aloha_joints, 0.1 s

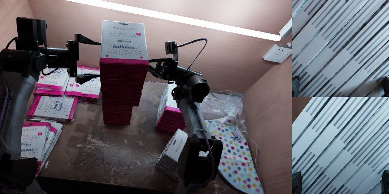R joints 3 119 101 80 -79 110, 439 -43 447, 4 99 17, 66 10 -74, 88. L joints 5 103 121 -54 69 -97, 415 107 451, 37 -90 -21, 67 10 73, 89. Camera 9 -8 893, 55 -8 -83, 8 -98 15
[0.085, 1.802, 2.115, -0.945, 1.201, -1.699, 1.00, 0.050, 2.069, 1.755, 1.390, -1.379, 1.919, 0.99]

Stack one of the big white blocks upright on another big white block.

[0.027, 1.905, 2.297, -0.955, 1.320, -1.646, 1.00, 0.142, 2.156, 1.939, 1.355, -1.354, 1.889, 1.00]
